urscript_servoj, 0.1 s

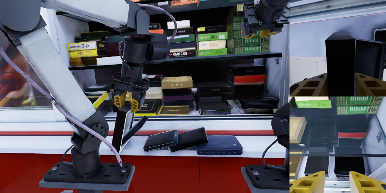R joints 13 40 60 -51 11 7, 232 -211 283, 86 0 -50, 0 -100 0, 28. L joints -44 66 52 -79 -17 -38, 146 157 104, 18 25 -95, -8 -96 -27, 27. Camera -409 8 257, 96 17 -21, 15 -99 -8
servoj([0.2207, 0.6943, 1.0465, -0.8923, 0.1984, 0.1157]) # right
rq_move(180) # right
servoj([-0.7713, 1.1501, 0.9114, -1.3767, -0.3024, -0.6699]) # left
rq_move(182) # left

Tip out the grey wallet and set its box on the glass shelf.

servoj([0.2221, 0.6932, 1.0455, -0.8888, 0.1948, 0.1119]) # right
rq_move(178) # right
servoj([-0.9195, 1.3349, 0.9787, -1.4486, -0.4259, -0.9069]) # left
rq_move(186) # left
